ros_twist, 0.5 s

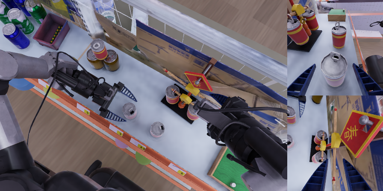R 438 -80 250, 47 50 -73, 86 -7 50, 35. L 326 150 50, 6 -93 -37, -100 -7 0, 84. Camera 201 4 843, 25 15 -96, 52 -85 0

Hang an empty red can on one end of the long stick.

right_twist: {linear: {x: 0.000, y: 0.000, z: 0.000}, angular: {x: 0.00, y: 0.00, z: 0.00}}
right_gripper: {position: 0.035}
left_twist: {linear: {x: 0.000, y: 0.000, z: -0.001}, angular: {x: 0.00, y: 0.00, z: 0.01}}
left_gripper: {position: 0.060}
